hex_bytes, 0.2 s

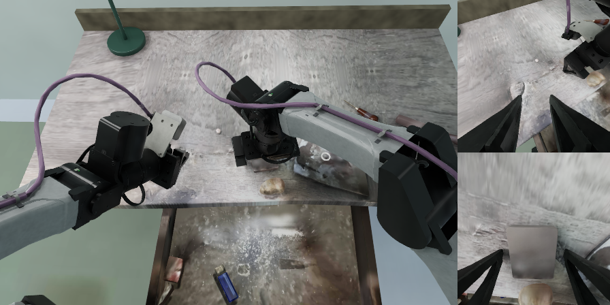R 50 658 372, -3 98 18, 99 0 17, 88. L -137 555 328, 35 68 64, 87 1 -49, 41. Camera 672, -4 86 50, 100 5 0

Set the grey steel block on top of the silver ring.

7FE7FF80580480880100080080080080080080089E
